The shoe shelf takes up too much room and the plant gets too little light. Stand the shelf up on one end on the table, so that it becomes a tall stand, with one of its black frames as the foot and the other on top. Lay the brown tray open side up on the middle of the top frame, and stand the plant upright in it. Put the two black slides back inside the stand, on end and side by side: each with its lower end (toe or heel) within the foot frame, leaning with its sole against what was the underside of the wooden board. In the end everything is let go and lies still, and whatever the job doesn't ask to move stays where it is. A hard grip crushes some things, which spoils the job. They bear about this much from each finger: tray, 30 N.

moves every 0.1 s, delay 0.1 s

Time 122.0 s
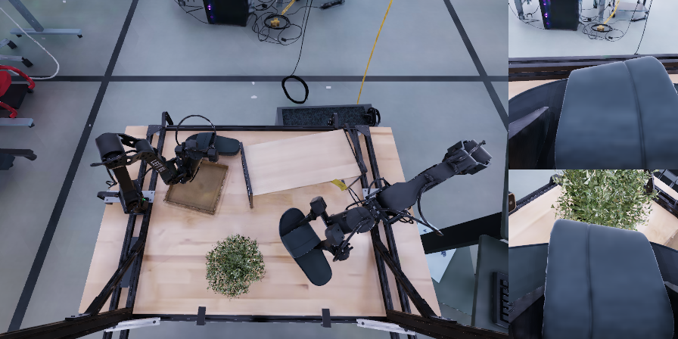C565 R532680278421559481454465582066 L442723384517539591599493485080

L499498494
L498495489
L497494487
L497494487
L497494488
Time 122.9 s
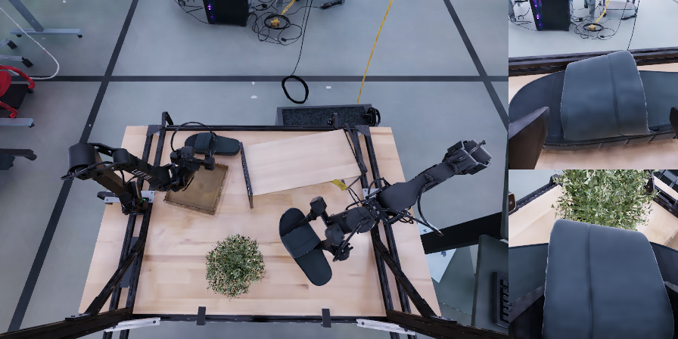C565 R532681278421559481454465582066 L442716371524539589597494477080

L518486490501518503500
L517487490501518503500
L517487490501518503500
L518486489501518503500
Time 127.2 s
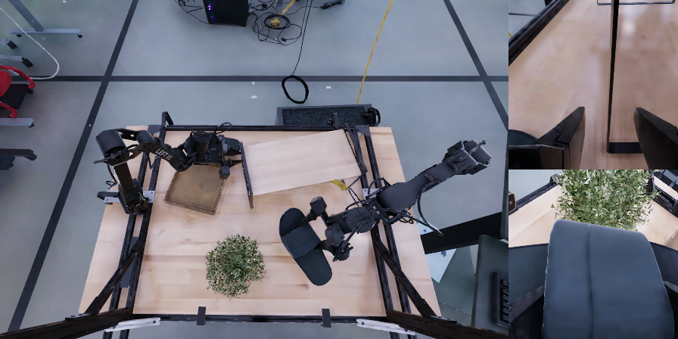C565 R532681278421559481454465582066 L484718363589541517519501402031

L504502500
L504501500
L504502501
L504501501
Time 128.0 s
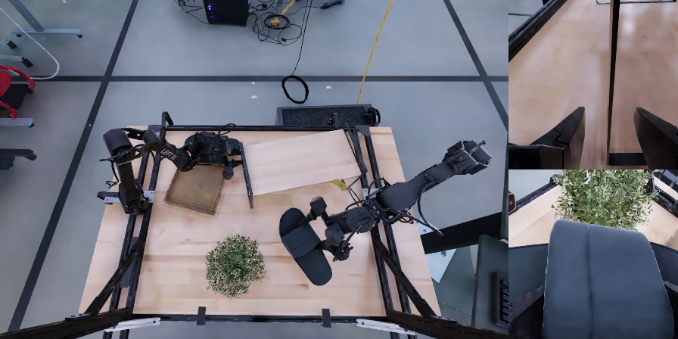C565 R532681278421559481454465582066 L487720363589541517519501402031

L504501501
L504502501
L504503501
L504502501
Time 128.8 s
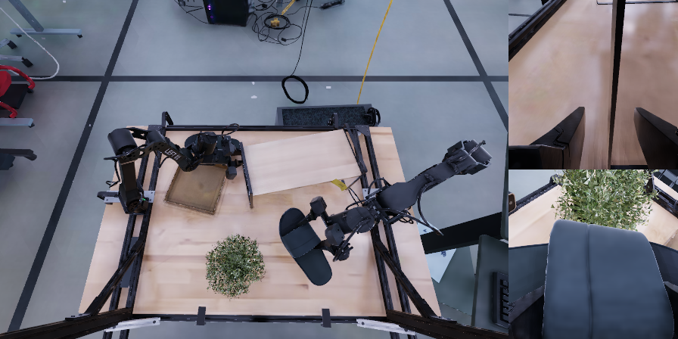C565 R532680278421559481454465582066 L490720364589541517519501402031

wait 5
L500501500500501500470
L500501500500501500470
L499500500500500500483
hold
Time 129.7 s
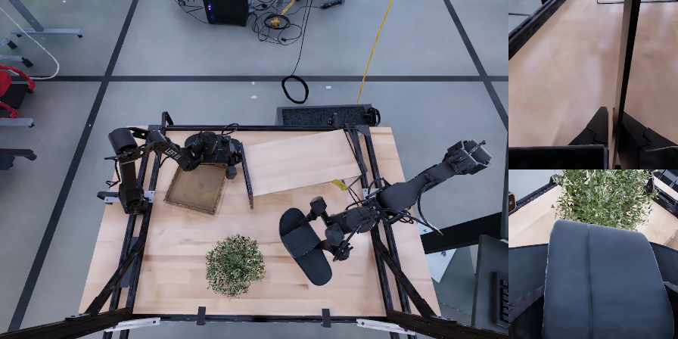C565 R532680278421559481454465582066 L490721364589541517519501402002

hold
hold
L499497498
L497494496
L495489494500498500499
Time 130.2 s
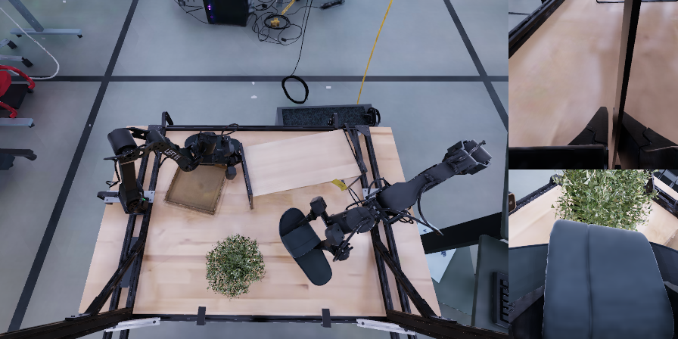C565 R532680278421559481454465582066 L489721363589542517519500402002

L494484493
L491478489500496499499
L489473487499496499499
L489469485500495499499
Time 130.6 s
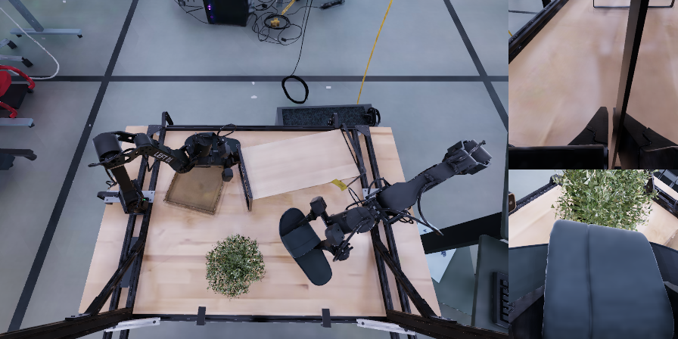C565 R532680278421559481454465582066 L485713358588543521523500403002

L489468484500495499499
L489468483500494498499
L489468483500493498499
L490467483500493498499
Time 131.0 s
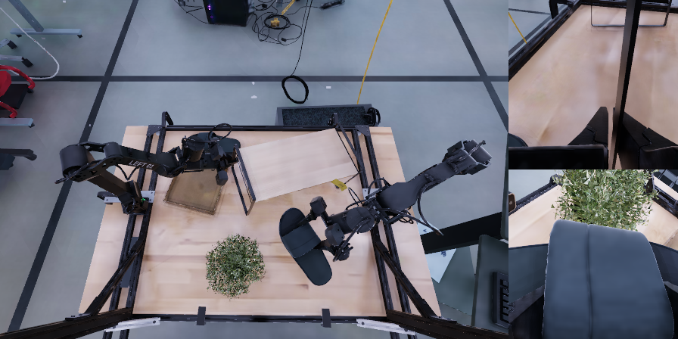C565 R532680278421559481454465582066 L481701351587542527530500405002

L491467483501493498499
L491467484501493498499
L492465484501493498499
L493464484500492498499
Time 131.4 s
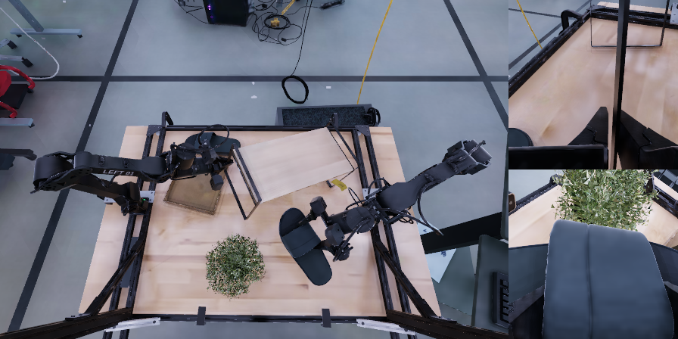C565 R532680278421559481454465582066 L477689344584541535538501408002

L494464484500491497499
L495464485501491497499
L495463486501491497499
L495461487501490496499
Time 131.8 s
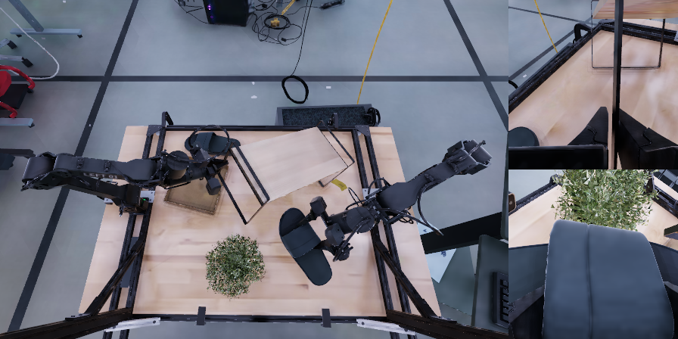C565 R532680278421559481454465582066 L475676337580539545548502412002

L496460488501490496499
L496461490501489496499
L496461493501488496499
L496460497502486496499
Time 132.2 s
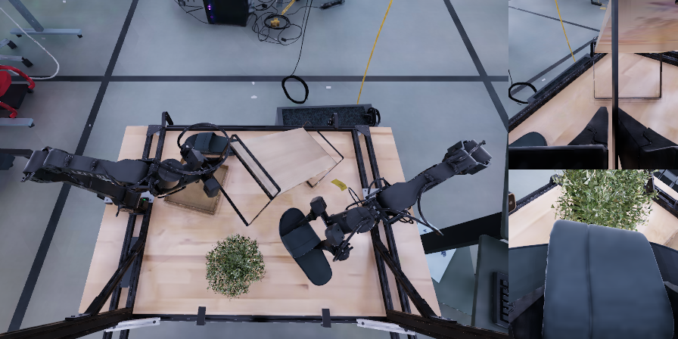C565 R532680278421559481454465582066 L473661333574534557561501421002

L497459500502486496499
L495461506503484496499
L493462511503484496499
L490466518503483496499
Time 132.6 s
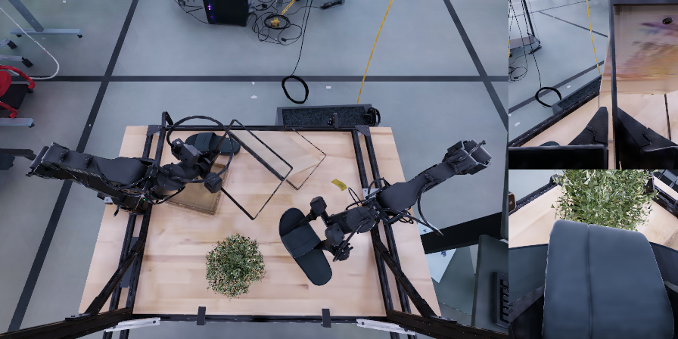C565 R532680278421559481454465582066 L472647334562529573576501435002

L488468523504483496499
L492482515503489498499
L496492506501496499499
L499498500
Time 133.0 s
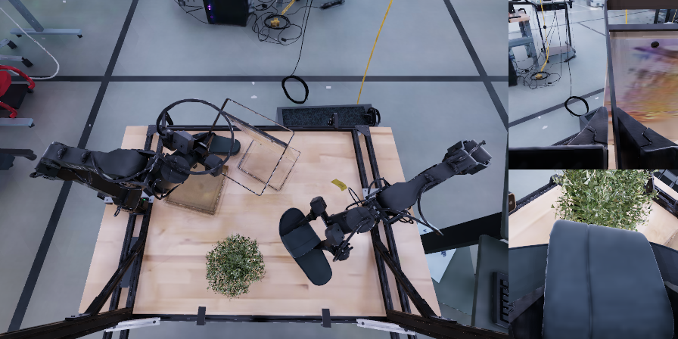C565 R532680278421559481454465582066 L468639340551524583585501447002

hold
hold
L503498505498499500499
L506496510497498501499
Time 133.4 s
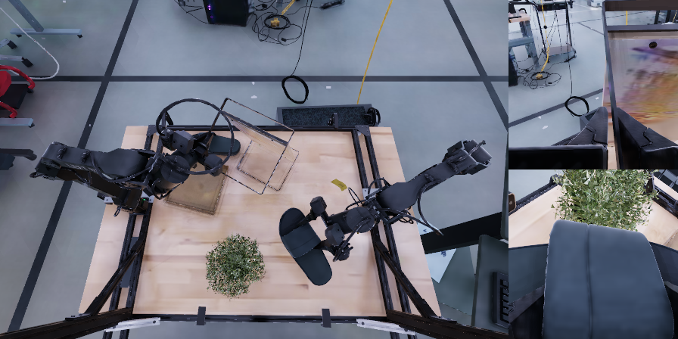C565 R532680278421559481454465582066 L469638341551525583585501447002

L507496512496498501499
L506497510497499501499
L506498510497499501499
L507498511497499501499
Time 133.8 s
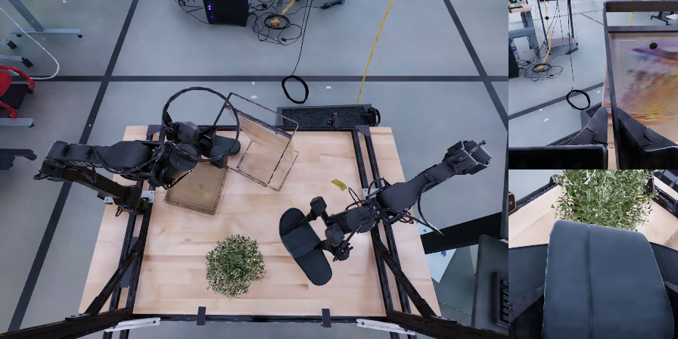C565 R532680278421559481454465582066 L472637345548530582586500449002

L507498513497499502499
L506499511497499502499
L506500510497500502499
L506500512497500501499
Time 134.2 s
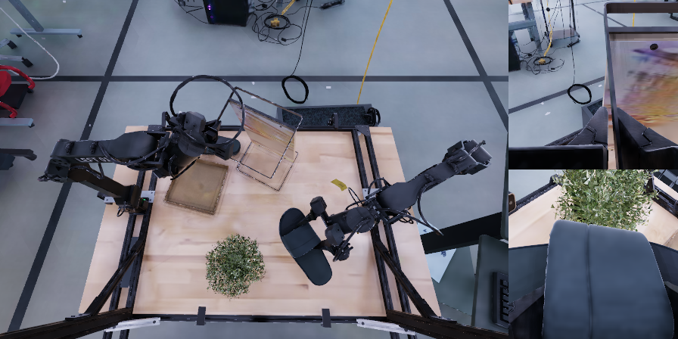C565 R532680278421559481454465582066 L474637350547534581587499450002

L508501512497500502499
L507501510497500502499
L506501511497500502499
L507502512496500502499
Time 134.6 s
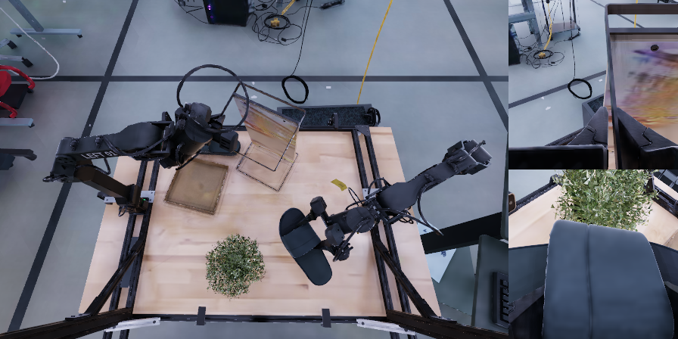C565 R532680278421559481454465582066 L477637355546538580587499451002

L507501512496500502499
L506502510497501502499
L506503509497501502499
L505502509497500502499
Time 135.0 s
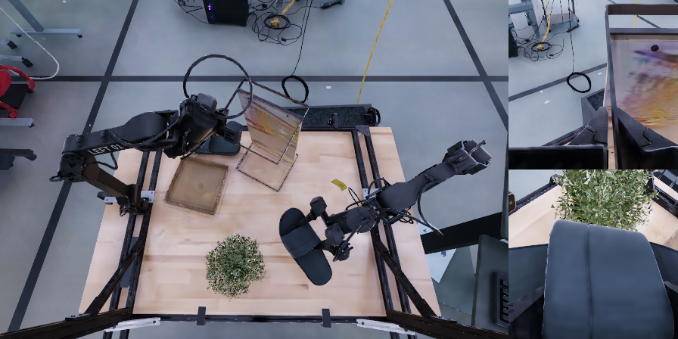C565 R532680278421559481454465582066 L479637359545543578587499450002

L505502508
L505502507498500502499
L504502507
L504502506498500501499
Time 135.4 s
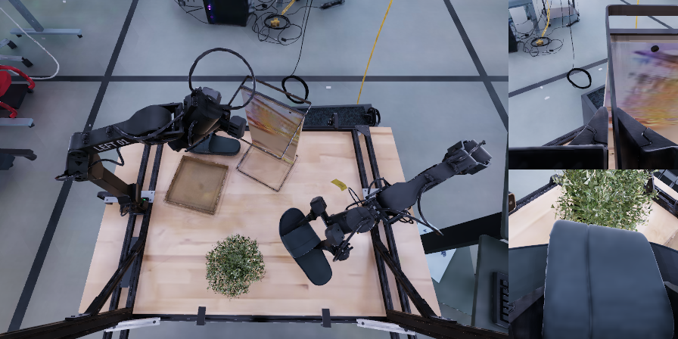C565 R532680278421559481454465582066 L481637362544546577587499451002

L503502504
L503501504498500501499
L503502503
L503502504498500501499
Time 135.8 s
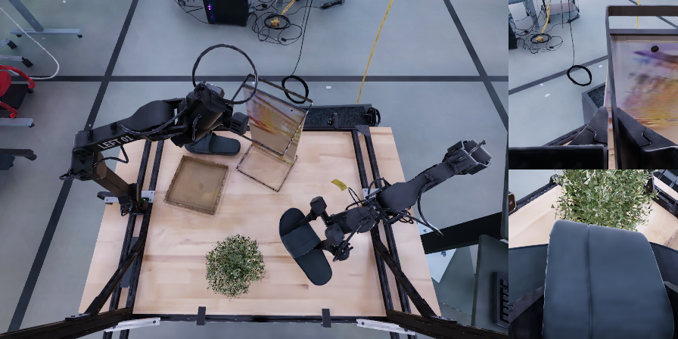C565 R532680278421559481454465582066 L482637364544548576587499451002

L502502503
L502502503498501501499
L502503503
L503502503498500502499
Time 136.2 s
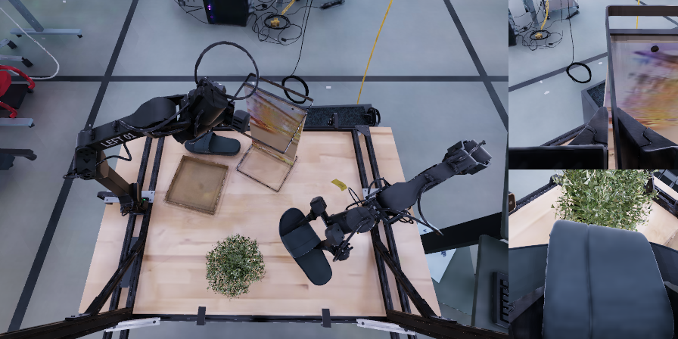C565 R532680278421559481454465582066 L483637365544549575587499450002

L502502503
L502502503
L503502503498500501499
L503502504
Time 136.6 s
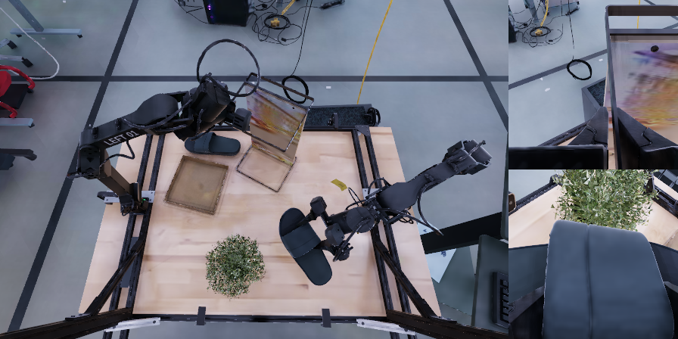C565 R532680278421559481454465582066 L483637367542551575587499451002

L503502504498500501499
L502502503
L502503501
L501503501
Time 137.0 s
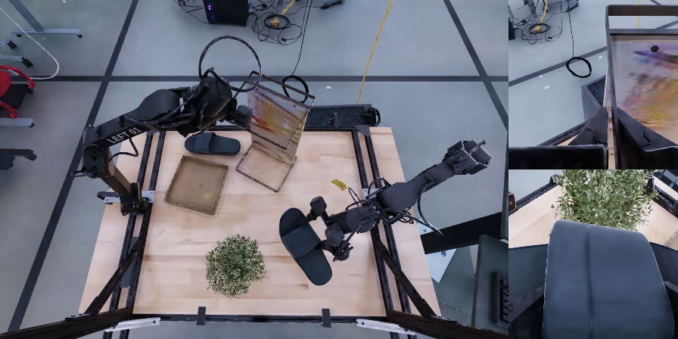C565 R532680278421559481454465582066 L484637368542552574587499451002

L500503501
L500503500
L501503500
L501503500
L501503500
L500502500
L500502500499500501540
L500502500499500501540
L501501500500500500540
L500500501501500500540
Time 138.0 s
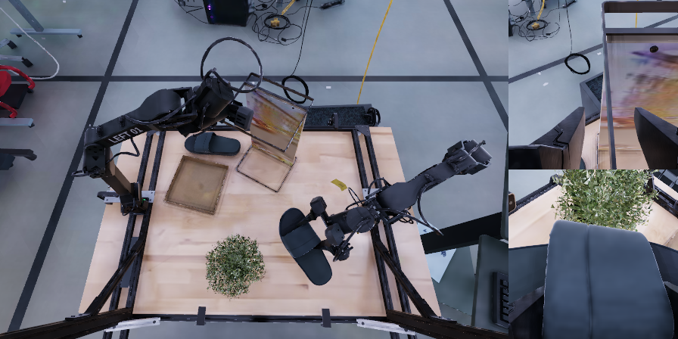C565 R532680278421559481454465582066 L484638367543554573587499450044

L500500500500500500536
L499500500500500500522
L500500500500500500507
hold
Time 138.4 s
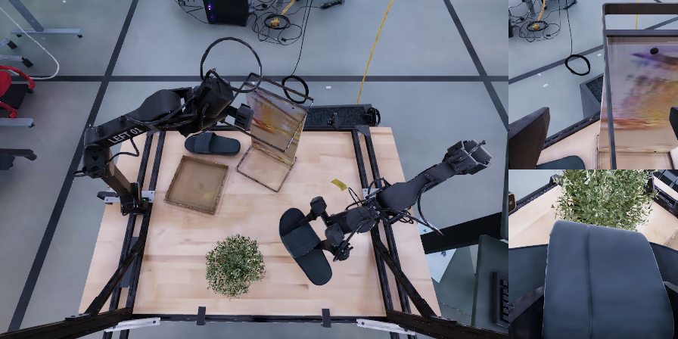C565 R532680278421559481454465582066 L484638367543554573587499450080

hold
hold
L495492492
L491484485
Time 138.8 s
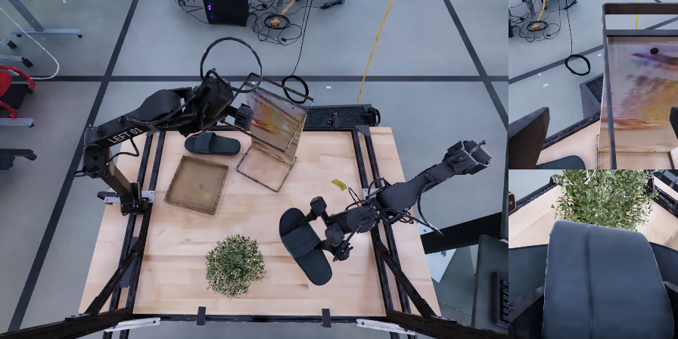C565 R532680278421559481454465582066 L484638367542554573587500450080

L488479481
L488478482
L493487490
L497495497
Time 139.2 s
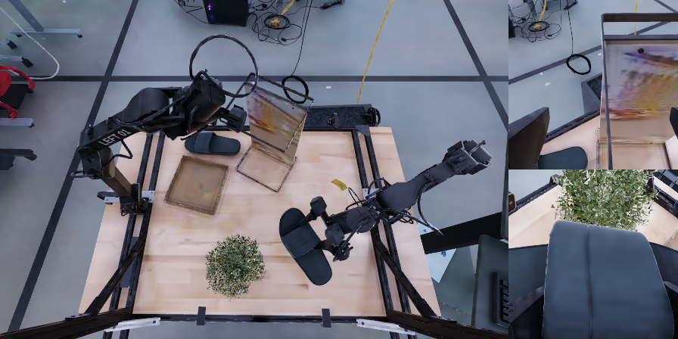C565 R532680278421559481454465582066 L480630360543554573587499450080

hold
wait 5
L498499500
L493498501501499498500
L485497502501498496500
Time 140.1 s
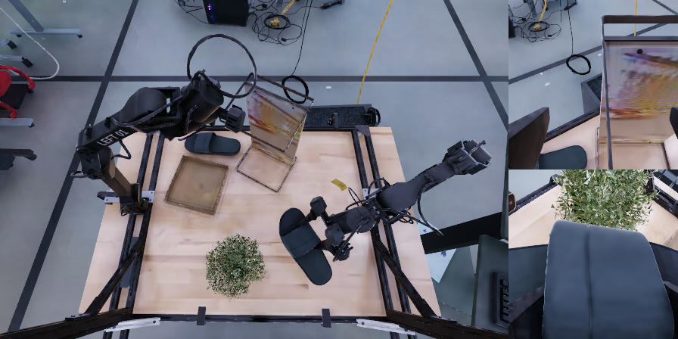C565 R532680278421559481454465582066 L479630360543553573587499450080

L478497503502498495500
L471497504502497493500
L468500503503496492500
L465504503503496492500
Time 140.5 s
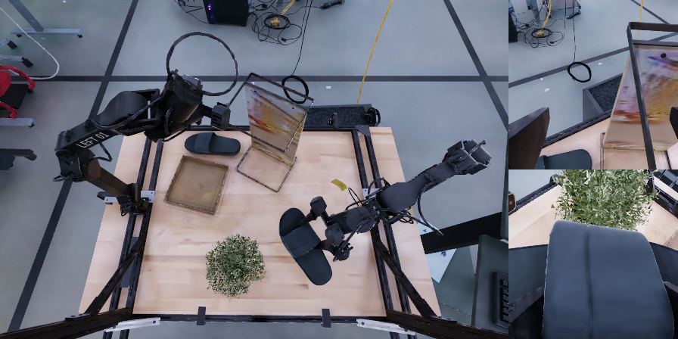C565 R532680278421559481454465582066 L468629361544547577588492454080

L465508502503496492500
L466511502503497493500
L469512501503497493500
L474513501502497494500
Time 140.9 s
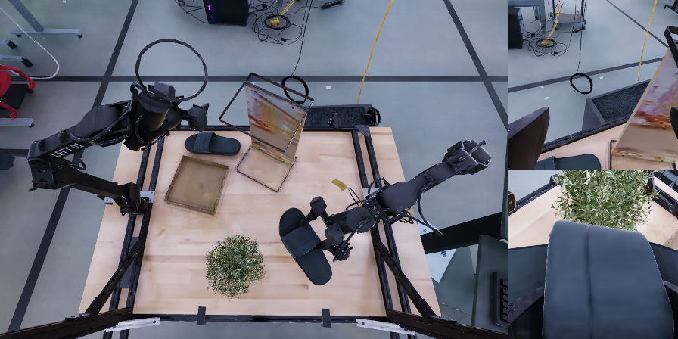C565 R532680278421559481454465582066 L454632362545538581589485458080

L481511500502498495500
L489507500501499497500
L495503500
hold
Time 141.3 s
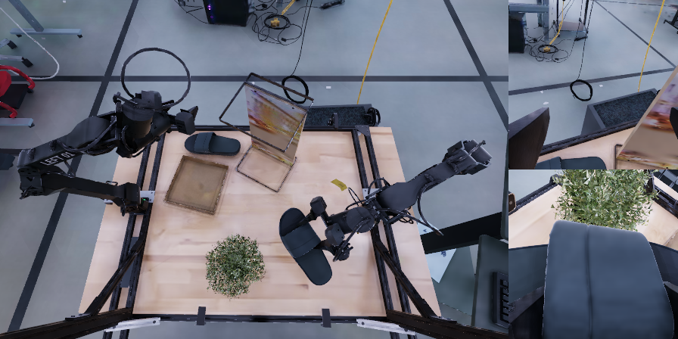C565 R532680278421559481454465582066 L449635362545535582589481459080

hold
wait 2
L502505501500499501500
L507515504500498502500
L514531508499498503500
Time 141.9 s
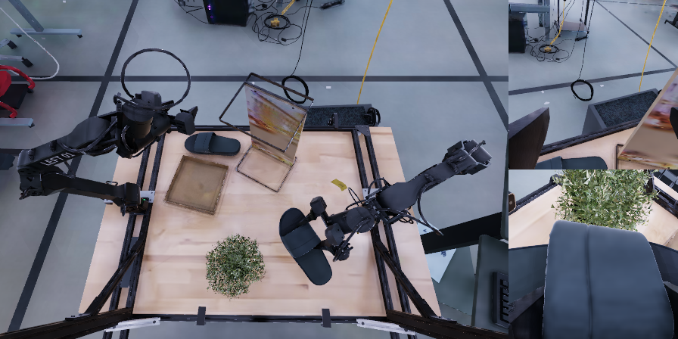C565 R532680278421559481454465582066 L450637363543535583590482460080

L519547512498497504500
L518561515497496505500
L513572515497496506500
L506581515496495507500
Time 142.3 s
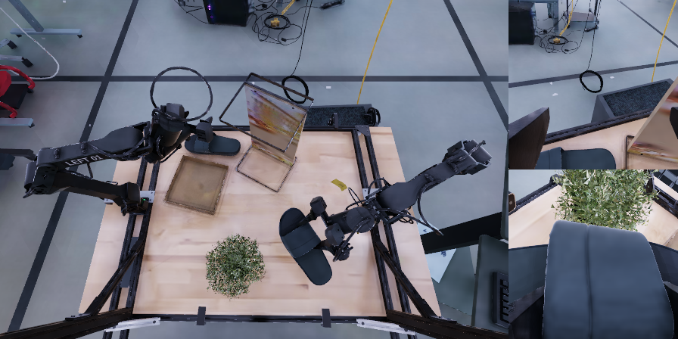C565 R532680278421559481454465582066 L456661368537541584593487465080

L497585513496495507500
L486584510496495507500
L477581505496495507500
L472573502496495506500
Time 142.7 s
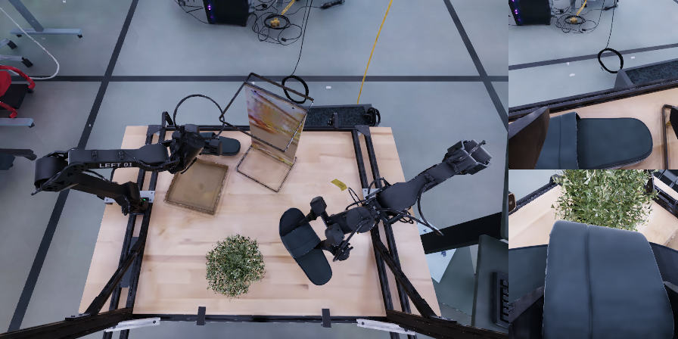C565 R532680278421559481454465582066 L452694372526549583596495473080

L470561499497495505500
L470548497497496504500
L476534496498497503500
L484521498
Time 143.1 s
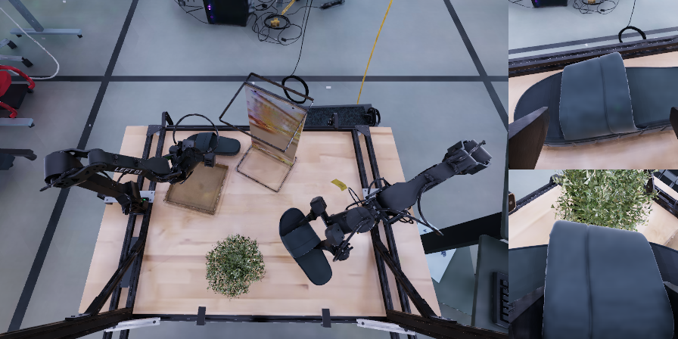C565 R532680278421559481454465582066 L440715371518554582598500479080

L494509499
hold
hold
hold
